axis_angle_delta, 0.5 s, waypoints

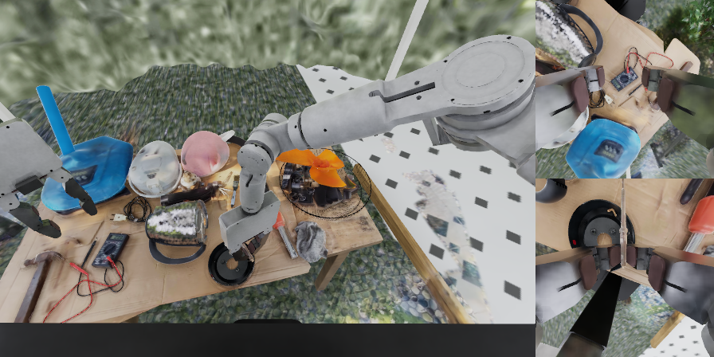R 371 64 770, 1 9 -100, 53 -85 -7, 18. L 391 545 946, -14 -16 -98, -72 69 -1, 83. Base. Head 0 50. Camera 62 -2 1522, 64 0 -76, 0 -100 0

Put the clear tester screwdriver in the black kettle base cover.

right position: -4.0 4.2 0.2; rotation: 0.30 0.13 -0.95 11.1; gripper: 1.8
left position: -0.1 0.0 0.0; rotation: 0.53 0.82 0.21 0.1; gripper: 8.2
base: 0.0 0.0 0.0
head: 0.3 0.1
